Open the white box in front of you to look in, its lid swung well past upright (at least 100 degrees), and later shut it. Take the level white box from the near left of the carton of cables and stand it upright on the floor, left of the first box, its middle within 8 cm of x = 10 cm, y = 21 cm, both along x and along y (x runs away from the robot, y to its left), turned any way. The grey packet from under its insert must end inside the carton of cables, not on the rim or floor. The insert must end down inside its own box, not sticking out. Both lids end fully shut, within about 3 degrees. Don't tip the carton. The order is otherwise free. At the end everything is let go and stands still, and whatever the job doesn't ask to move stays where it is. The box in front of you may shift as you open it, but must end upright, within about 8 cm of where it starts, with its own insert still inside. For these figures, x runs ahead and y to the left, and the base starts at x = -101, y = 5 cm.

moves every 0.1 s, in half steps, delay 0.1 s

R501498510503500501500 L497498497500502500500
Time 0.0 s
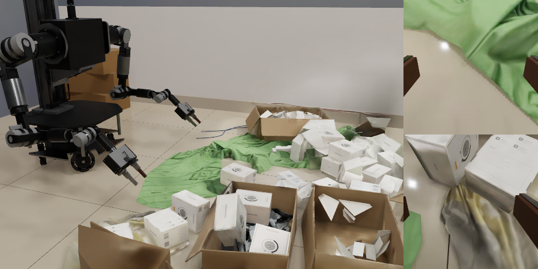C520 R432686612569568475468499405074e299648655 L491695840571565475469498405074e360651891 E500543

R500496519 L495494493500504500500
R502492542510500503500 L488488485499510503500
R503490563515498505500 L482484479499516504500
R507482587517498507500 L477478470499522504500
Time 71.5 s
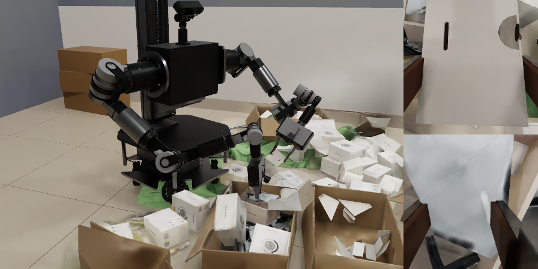C520 R558691585511599496469500405037e472646580 L582661621443576469425467557063e621630723 E500543

R495478440500508500490
R495488422499512498490
R493496416500512500490 L496502493498500501500
R493502413500512500490 L494504487
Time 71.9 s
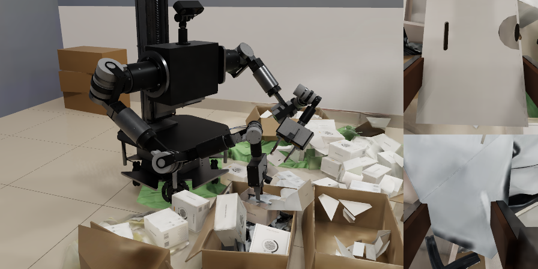C520 R557687571511599496462500407037e471644574 L582661621443576469425467557063e621630723 E500543

R496512432500510500490 L485510474494500502500
R495522449500508500490 L478516460490500504500
R497540466 L471520449488498505500
R497556481 L466522440487498506500
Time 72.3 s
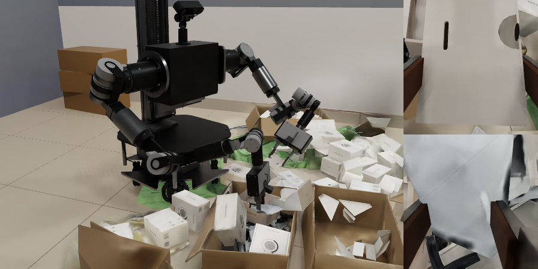C520 R556690558511599495456500410037e469643568 L579663614441573464425469559063e617632720 E500543

R498562494 L469520447488500505500
R497566500 L474518456490500504500
R497552500e494516521 L484512469494500502500
R497538500e497512518 L490508482
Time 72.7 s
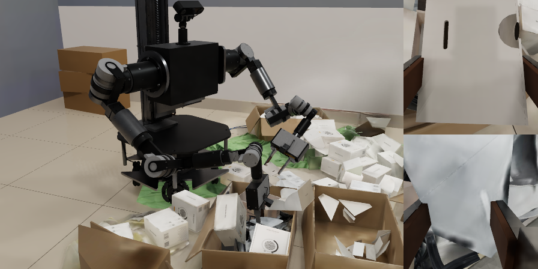C520 R556703556511599495456500410036e466646569 L573667603439568458426472561063e611635716 E500543

R500530503 L496504493
R498522501
R498512501
R498504501
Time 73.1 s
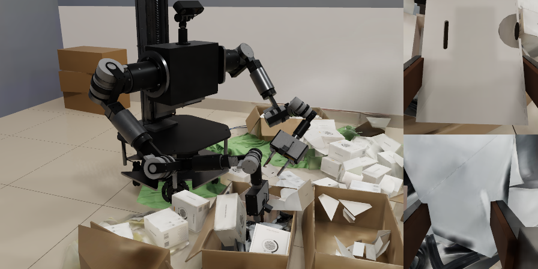C520 R556708556511599495455500411036e466648571 L572668601439567458426471561063e610635714 E500543

hold
hold
R500502500500500500514
R500502500500500500512
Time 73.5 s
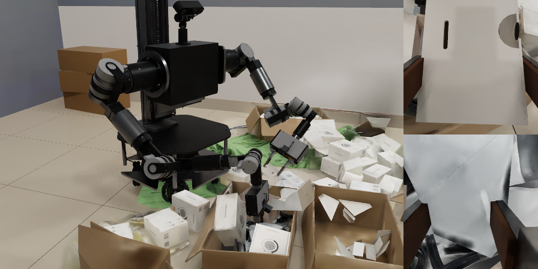C520 R556708556511599495455500410039e466648571 L572668601439567458426471561063e610635714 E500543

R500502500500500500505
hold
hold
hold
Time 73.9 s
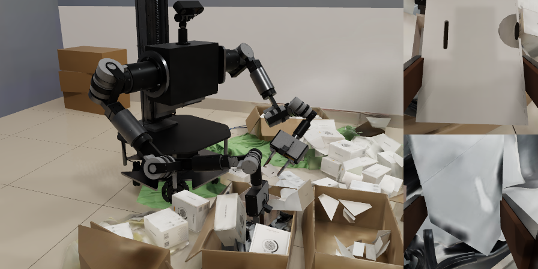C520 R556708556511599495455500411048e466648571 L572668601439567458426471561063e610635714 E500543

R500494500
R500486500
R500470500
R500458500
R499444498 L493500492
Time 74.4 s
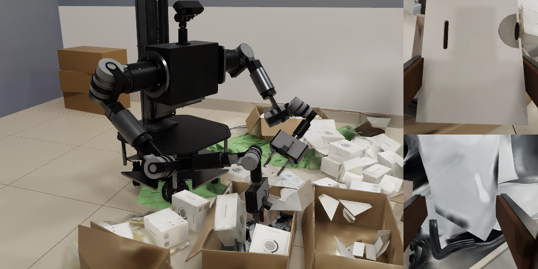C520 R555704556511599495456500410048e466647571 L572668601439567458426471561063e610635714 E500543

R497436497 L488500484
R499434498500498500500 L476502470
R497436500500494497500 L470504460
R498450501500488494500 L474512467
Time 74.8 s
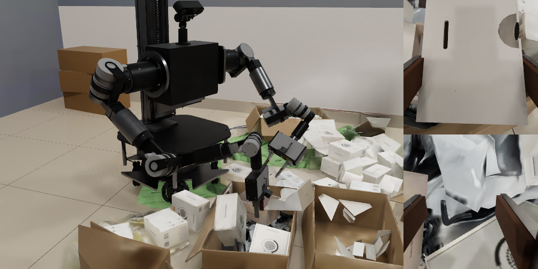C520 R555690556511599495457500410048e468644568 L569668597439567458426471561063e607634710 E500543

R498466504503482495500 L482518479
R498476507505474490500e490508498 L489524488
R499482508505468488500e483514499 L496528495
R498484515508460488500 L501524502e507502508
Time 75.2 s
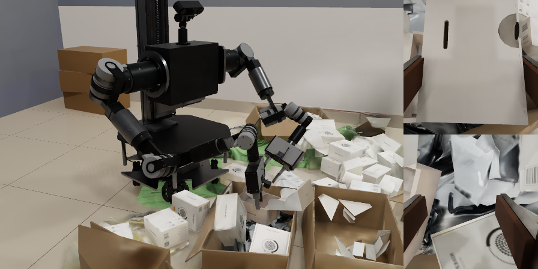C520 R554683558517598500473505404048e466645566 L565672592439567458426472561063e604633707 E500543

R498482515508452485500 L502518506e512500511
R496482514507452483500 L508512509
R495482515508452485500 L511508512
R495482515508450485500 L506506510
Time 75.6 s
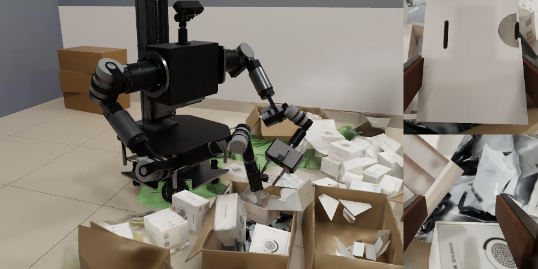C520 R554679562526595514510512401048e462646563 L566675594439567458426472561063e606633708 E500543

R496482514507450483500 L504504507
R496480514510450484500 L503504503
R496480514508452485500 L500506500502500499500
R496482514505456485500 L496508495506500495500
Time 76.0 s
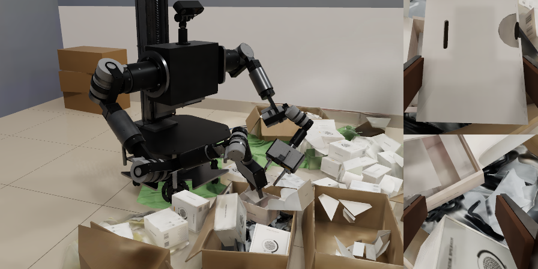C520 R553674565529590531549514414048e459645558 L567676595439567458426472561063e606634709 E500543

R496482514507456486500 L495510494510500494500e501480480
R496486511506464489500e511490498 L495514491510500496500
R498488510505472490500e511494504 L496516490510500496500
R502494520505480493500 L496522490512500495500
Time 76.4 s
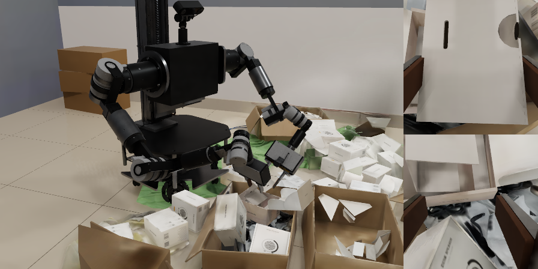C520 R553671568526586544574511434048e461643556 L566678593442572463425470559063e605630705 E500543

R504496526503488495500 L496528490512500495500
R508500536500494497500 L498532494506500498500
R511506546 L502538496503500500500
R509506537 L503538497504500502500
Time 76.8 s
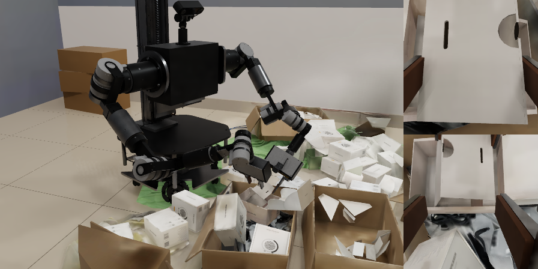C520 R554670575525585547579510440048e462644559 L566685592444576468425469558063e602627699 E500543

R504504523 L502532496504500504500
R501502510 L503522495
L503512497
L502506499
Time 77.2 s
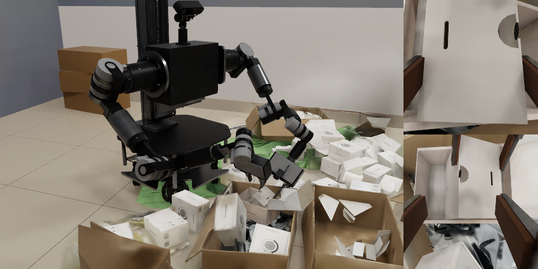C520 R555671579525585547580510440048e463645561 L567691591442576469425466557063e600626697 E500543

Re505502509
Re505502509
hold
hold
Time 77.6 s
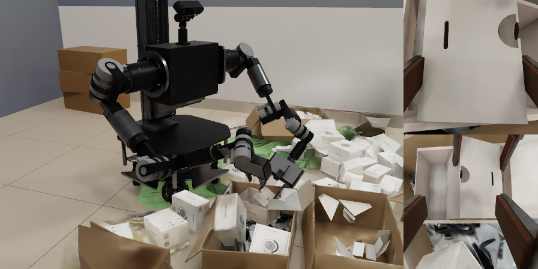C520 R555671579525585547579510440048e463645562 L567691591442576469425466557063e599626696 E500543

hold
R500500500500498500526 L500502500501500502514
R500500500500498500526 L500502500501500502511
R500500500500500500508 L500500500500500500506
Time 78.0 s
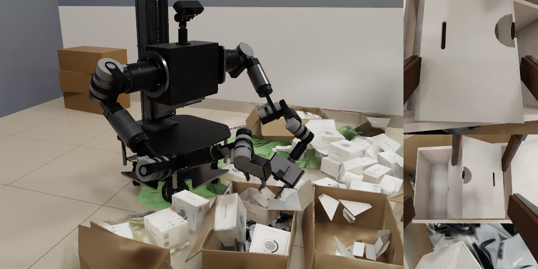C520 R554671579525585547580510441070e463645562 L567691591442575469425465557070e599625696 E500543

hold
hold
hold
L505494503
L511486506
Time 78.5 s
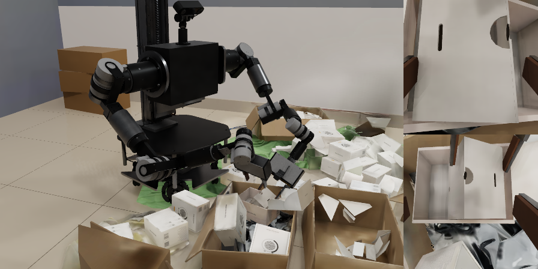C520 R554670579525585547580510441074e463645562 L567691591442575469426465557073e600625696 E500543

L519474510
L528466513
R504510502 L531460508496494498500
R507518505 L528456499495488497500
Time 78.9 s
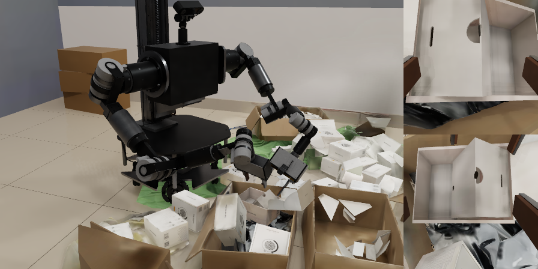C520 R555671579525585547580510440074e463645563 L571684593442575469425466557073e604625699 E500543

R512534511497500503500 L532442488490478495500
R518550514494500502500 L534428475483466493500
R520562517494500502500 L537416470479460492500
R523570520493500504500 L540410467476458491500
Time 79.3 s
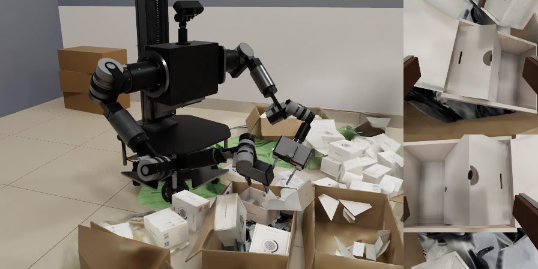C520 R558679581524586545579509440074e464646565 L579669588454573450413474542073e610629708 E500543

R516560515494500502500 L537428467481466493500
R509550510 L533444465486472493500e483516499
R504542504 L536466453492482497500e477502477
R498534501 L538484443494490500500
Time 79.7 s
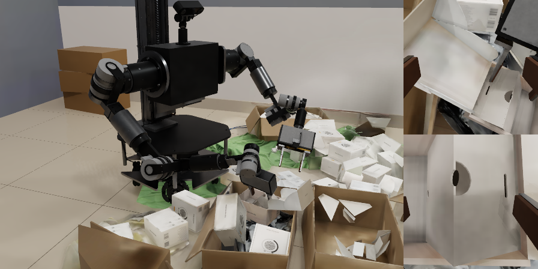C520 R562691584523588542579508439074e465647569 L588655581473568432404483522073e611631711 E500543

R497526500 L539496444497494500500
R497524503e498508513 L536506444
R497520503e499508514 L524506460
R497518503 L514502477
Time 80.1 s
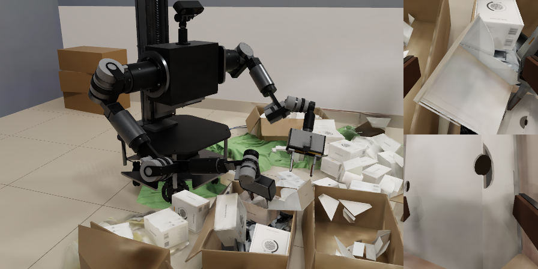C520 R561697584523588542579509439074e464649570 L595655569475566430403483518073e608625704 E500543

R498500501 L506500489e510482494
R500484500 Le514486501
R502460499
R502444499
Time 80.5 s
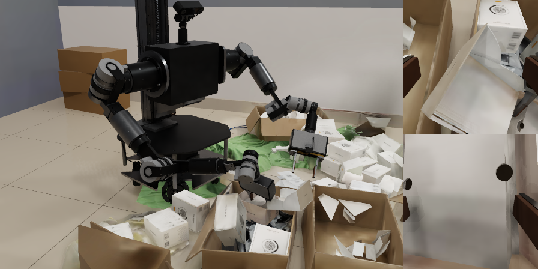C520 R560695585522588542579509440074e464649571 L597655567475566429403483519073e609622702 E500543

R498452501
R497464505
R485482516
R473496524
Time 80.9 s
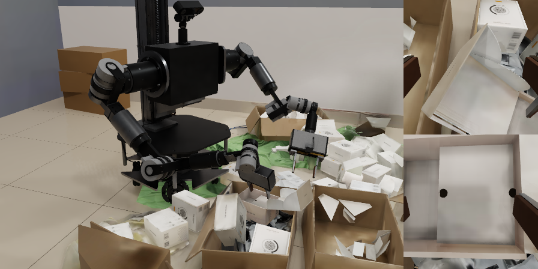C520 R559686586522588542579509439074e465648570 L597655567475566430403483519073e609622702 E500543

R479508518
R486512512
R495518504 Le508494503
R503524497 Le508494503
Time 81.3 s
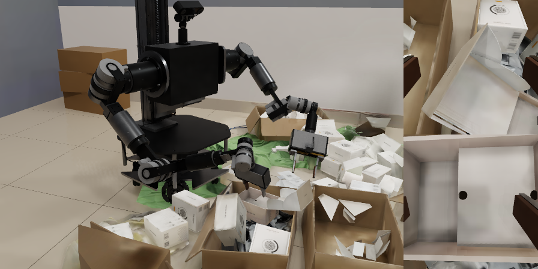C520 R556687589523588542579509439074e462651572 L597655567475566429403483519073e609622702 E500543

R506522495
R509522492
R509520492
R508516493
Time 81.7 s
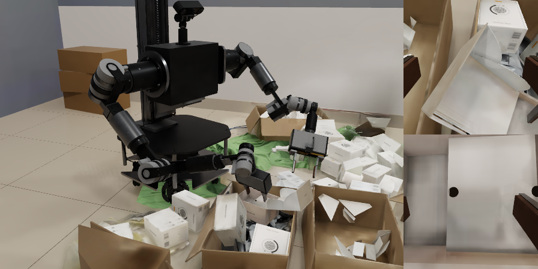C520 R557692588523588542579509439074e461651572 L597655567475566429403483519073e610621702 E500543

R502498496
R497484497
R493460495504500499500
R488442492507500496500
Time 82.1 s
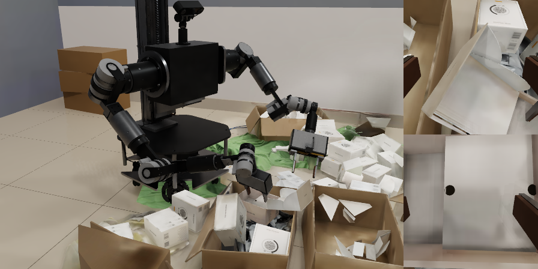C520 R557690587522588543579509440074e462651571 L597655567475566429403483519073e610621702 E500543

R489438491506502495500
R488436492506502498500
R492454494
R496474495502500499500
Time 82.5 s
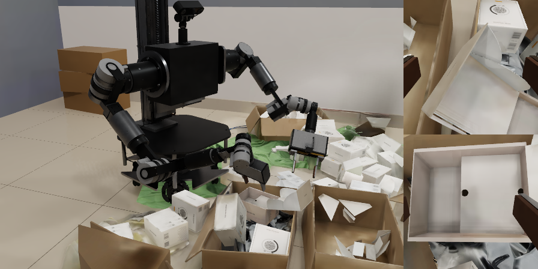C520 R554677586524585547579510440074e462649568 L597655567475566429403483519073e610621702 E500543

R497490497
hold
hold
hold
R500500500500500500460 L499510496
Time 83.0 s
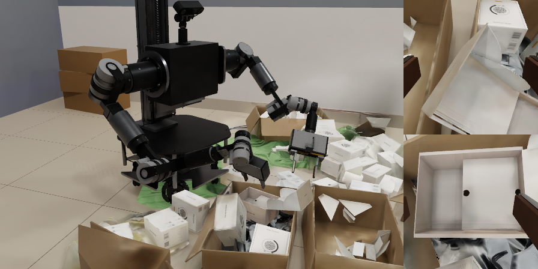C520 R554675585525585547579510440074e462649568 L597655567475566429403483519073e610621702 E500543

R500500500500500500460 L498518494
R499498498499500498460 L495538486499502498500
R496496495499500496466 L493552477
R489494491496500493482 L490556477502502499500
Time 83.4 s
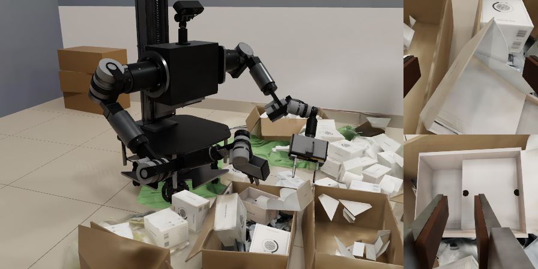C520 R554674585526585547579509440009e462649567 L596660564475566429403484519073e608622700 E500543

R485490486493500492500 L490554477
R479486482491500489500 L490538485499504498500
R475482477488500486500 L489524494
R472480474490502485500 L483504505499504496500
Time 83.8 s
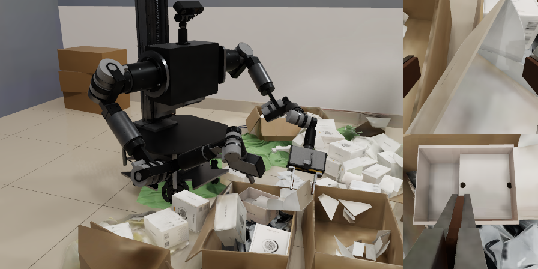C520 R550671582532585542579500439000e457652566 L594670560475566430403485521073e603622697 E500543

R472480474490502485500 L477490513498508491500
R476486476492506491500 L475478520496508490500
R483488478496508495500 L473468524496510490500
R493492483502510499500 L471466528495512488500
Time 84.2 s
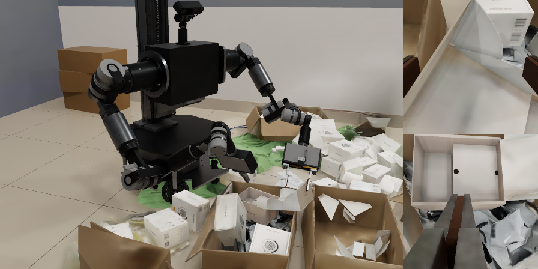C520 R545667576541584535577489437000e450655564 L589666563475566430404492527073e605624700 E500543

R498494486503512500500 L470466529494514487500
R502498487505514506500 L467470535494516484500
R506502489509514508500 L462472539494516481500e494532521
R512502489511518509500 L459478539494516481500e483540520
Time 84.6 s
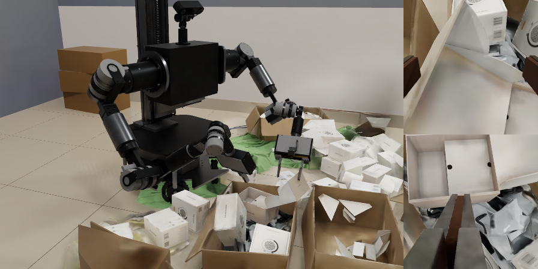C520 R545666573542584534571493430000e450655564 L582659570475566430407504538073e608627705 E500543

R512502489513522512500 L455480540493518483500
R515502487515524514500 L456488541493520480500
R517504485516526515500 L456492541491522478500e483536520
R518502487519526515500 L456498544491522478500e472548519
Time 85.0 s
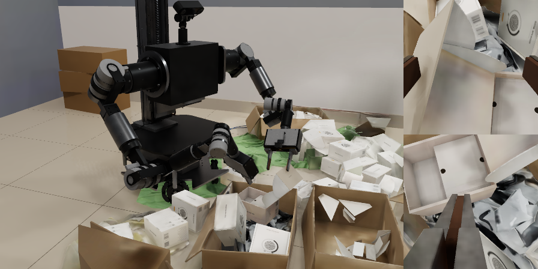C520 R547666570540585536557508418000e454653565 L573655579475567430416521550073e607633709 E500543

R518502484519528515500 L453502541493520480500
R518502484516528515500 L459506539493520480500
R519504486517528517500 L464510537491522478500e473540521
R517504485519528515500 L469514535491522478500e459548520
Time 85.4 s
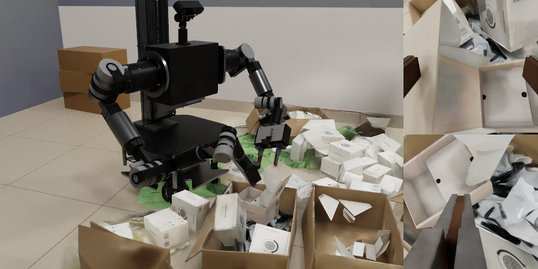C520 R551667567537584539536526410000e459650565 L564655588475566430430537561073e605640714 E500543

R517502485518526514500 L467516532493520480500
R518502484517526517500 L468520528493520480500
R519502486517528517500 L467524523491522478500e468534518
R519502486517528517500 L466528516493522477500e450542512
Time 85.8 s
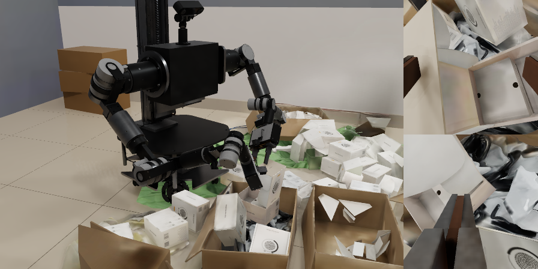C520 R555668563536583543513541410000e463646565 L557658594474566430448552568073e600646718 E500543

R518502484519528515500 L461530510493520480500
R518502484518528514500 L464532510491520478500
R517504485517528517500 L467534511491522478500e462530515
R518502487517526517500 L468536509493522480500e448536514
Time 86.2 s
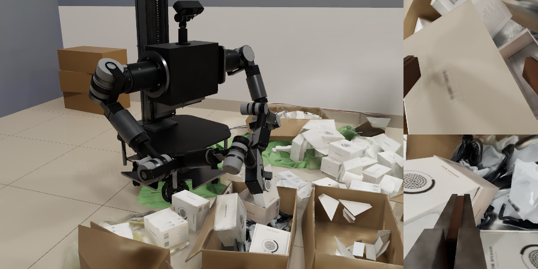C520 R559668560535581546487553416000e467642565 L549665597474566430470564571073e594652720 E500543

R518502487516526515500 L465536509493520480500
R516502488515524514500 L468538509493520477500
R513502491512520511500 L473542508493522477500e466526516
R513502497511516509500 L475544508493522480500e452532521
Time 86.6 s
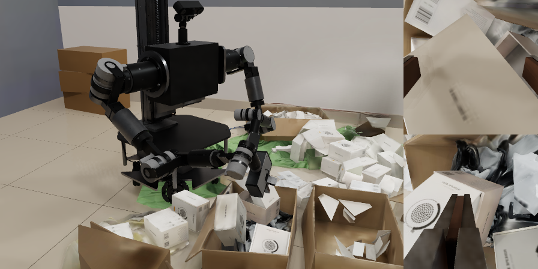C520 R562669558536579549466560428000e470639564 L543672598474567430493571570073e588657723 E500543

R513502502509514508500 L473546508493520480500
R512502511507510505500 L478536511493516483500
R512504516507508505500 L482528516497512487500e463526522
R514506525504508505500 L483506526499508493500e445530522
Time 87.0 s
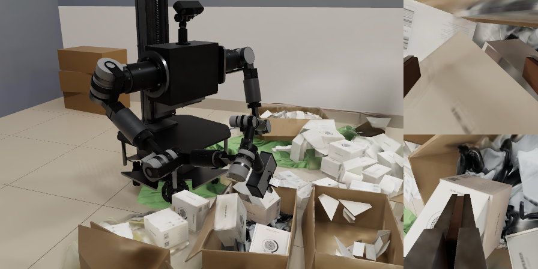C520 R565669559536578551456563436000e472638565 L538681601474567430514574566073e583661727 E500543

R515506532503506503500 L480484531499504498500
R516508542 L490480528502508496500
R517508549 L496480522503512495500e477506499
R515506548 L506476513504520489500e481498482
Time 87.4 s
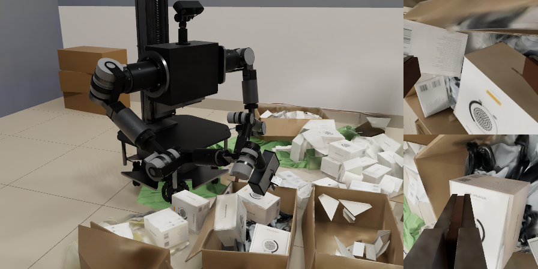C520 R568670566537578551453563439000e473639570 L535678607473568432521573565073e578664729 E500543

R513506542 L510478505507526486500
R511506533 L517478501507528483500
R508504527 L518480503507526483500e518472457
R506504519 L514484501505518488500e491488471
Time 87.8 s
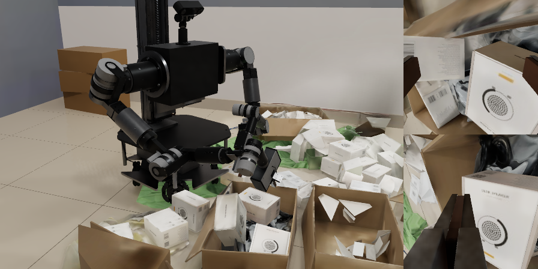C520 R571671575537578551453563438000e475640575 L538674609468575442541566563073e581660723 E500543

R504504510 L503488497503510495500
R501502504 L502496499
hold
hold
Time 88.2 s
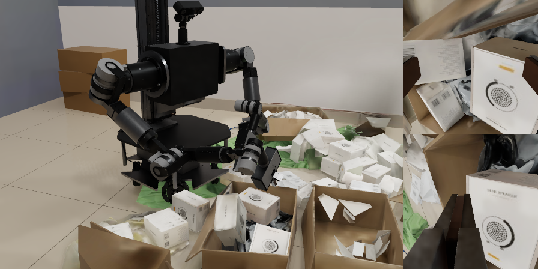C520 R572671577537578551453563438000e475640576 L539672609468577446548563561073e581658719 E500543

hold
R503510500 L502510499500502500460
R506518500 L500518497500502500460
R508538501 L499538496500500500460e474518515
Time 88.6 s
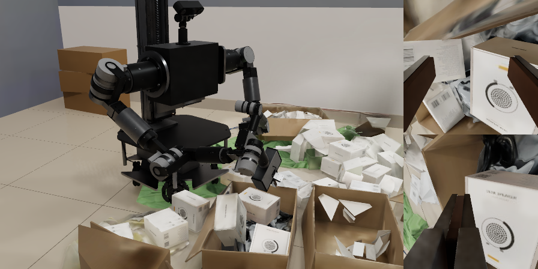C520 R572673577537578551453563439000e475640577 L539673608467577446548563561043e580658720 E500543

R513556499 L499556493500500500466e465524520
R516568500 L496566493500500500482
R517574498500502500500 L499572493
R510558499 L500560497
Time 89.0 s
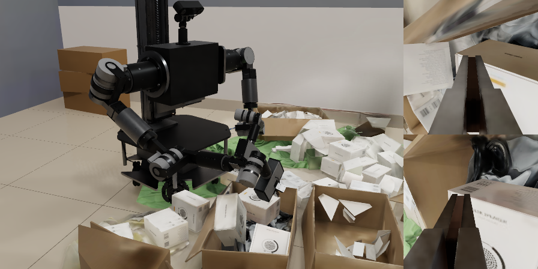C520 R576685576537578551452563439000e474641577 L539685606467577445549563560000e575662723 E500543

R504546502 L500548500e475514514
R501540502 L502540499e472514511
R498538501 L499536498
R495530504 L503528497
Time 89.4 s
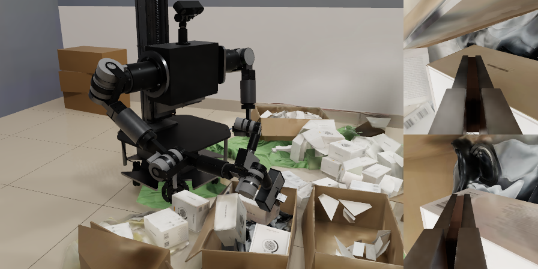C520 R577695576538578551452563439000e474642577 L539695606467577446549563560000e572664726 E500543

R492518507 L507520496
R492508507 L508510493
R492504507e489512496 L508502493e490500495
R495502504e491508492 L505500496e489502496
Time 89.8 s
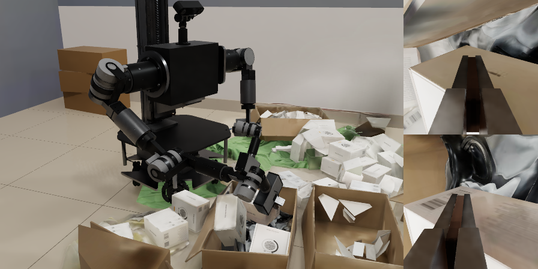C520 R576698577538577551452563439000e472643577 L540699605467578446549563561000e572664726 E500543

R496504501 L503500497
R497502503 L504500499
R497502503 L504500499
R497502503 L504500499
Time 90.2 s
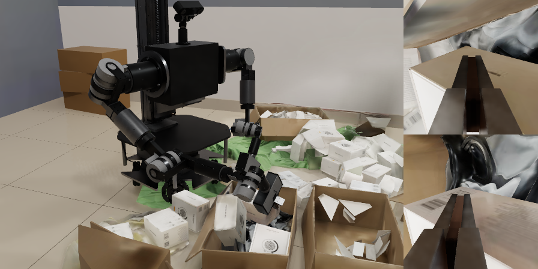C520 R575698577538578550452563439000e471644577 L540699605467577446549563561000e570664726 E500543

R497502503 L503500497
R497502503 L503500497
R497502503 L504500499
R498498501 L504494499
R498492501 L504488499
R498478501 L505474496
R498466501 L505464496
